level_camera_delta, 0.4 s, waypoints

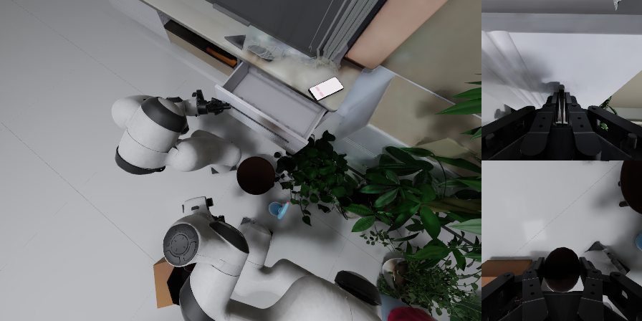R -119 626 -99, -3 100 -4, 97 4 23, 43. L -69 724 480, 100 3 7, 3 -100 3, 8. Camera 825, 1 97 23, 100 -1 0

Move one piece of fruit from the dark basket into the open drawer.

R617459632504587503501 L502500494500502500492
